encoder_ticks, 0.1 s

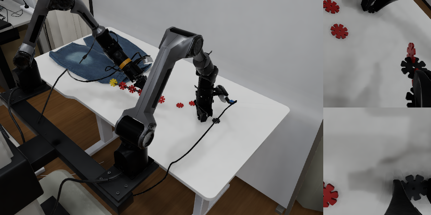R joints 4 132 -77 1 37 39, 394 -269 12, 0 0 -100, -57 -82 0, 31. L joints -39 124 -59 68 -38 -69, 279 -87 112, 7 -83 -56, -74 -42 52, 1. Camera -344 -717 794, 56 51 -66, 67 -74 0
2091,3550,1173,2056,2467,2497,31,1608,3456,1381,2820,1614,1262,1

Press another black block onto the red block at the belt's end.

2088,3472,1199,2079,2522,2510,0,1594,3446,1386,2826,1633,1308,0
